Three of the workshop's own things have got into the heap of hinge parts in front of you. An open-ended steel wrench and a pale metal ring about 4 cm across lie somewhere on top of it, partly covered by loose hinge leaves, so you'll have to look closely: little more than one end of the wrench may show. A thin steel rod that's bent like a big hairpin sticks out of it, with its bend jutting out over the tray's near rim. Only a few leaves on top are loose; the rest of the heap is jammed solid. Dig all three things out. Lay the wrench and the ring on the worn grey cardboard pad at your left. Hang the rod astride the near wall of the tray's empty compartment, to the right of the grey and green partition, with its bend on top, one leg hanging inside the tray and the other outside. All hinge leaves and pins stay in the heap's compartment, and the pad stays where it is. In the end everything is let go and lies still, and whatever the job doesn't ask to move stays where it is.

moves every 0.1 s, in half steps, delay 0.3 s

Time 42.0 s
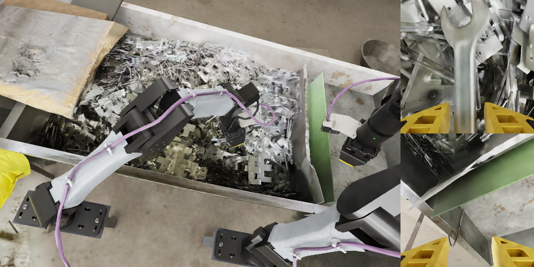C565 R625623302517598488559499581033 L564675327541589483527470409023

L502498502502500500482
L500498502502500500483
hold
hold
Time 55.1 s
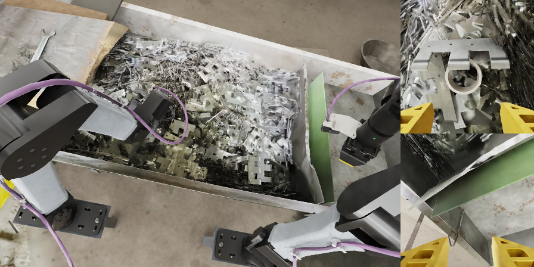C565 R625623302517598488559499581033 L483665346489572568586541470053

hold
L500502496
L500502496
hold
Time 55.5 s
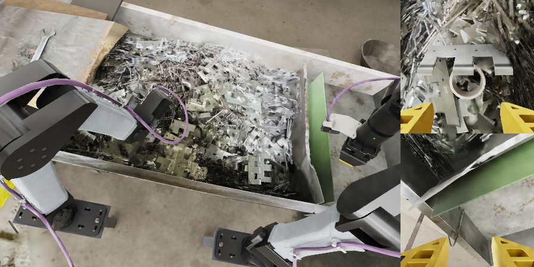C565 R625623302517598488559499581033 L483665347489571570587541472053

hold
L500502496
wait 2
L498506502
L499512506
L495524515500502500505
L494532525502502498505
L499530530
L507522531505504493500
L515514531505506491500
L517510530505506491500
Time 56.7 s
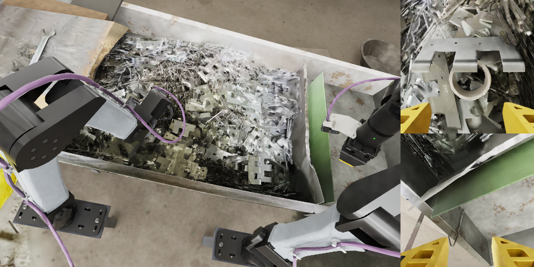C565 R625623302517598488559499581033 L480669348486571569586543473057

L517510526503506492500
L516512520499506494500
L515512513498506496500
L515512507496506496500
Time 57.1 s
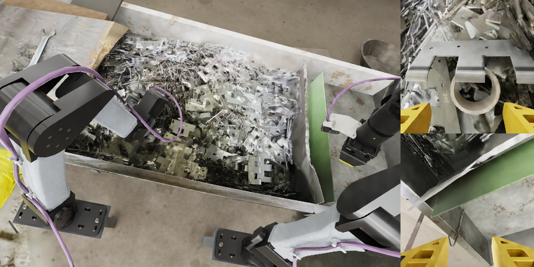C565 R625623302517598488559499581033 L479671351486570570586543474057

L515512505496506496500
L513510505494506499500
L513510505494506499500
L513510505496506498500
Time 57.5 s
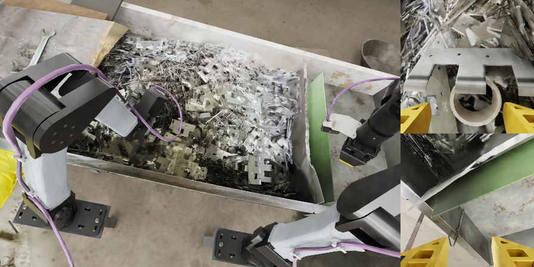C565 R625623302517598488559499581033 L480671353487569572587542475057

L510510503496504498500
L512510503496504496500
L512510501496504496500
L512510501496504496500
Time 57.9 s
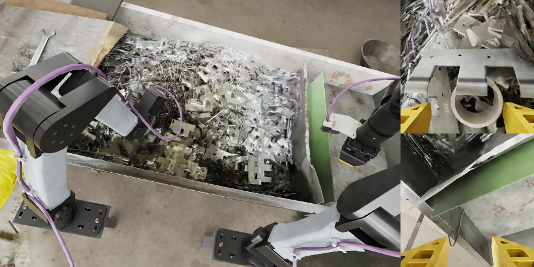C565 R625623302517598488559499581033 L479671353487569572587543475057

L512510501496504496500
L512510501496504496500
L512510501496504496500
L512510503496504496494
L512510503496504496494
L512508503496504496490
L510506501496504496493
L508506501498504496492
L506502501498502498495
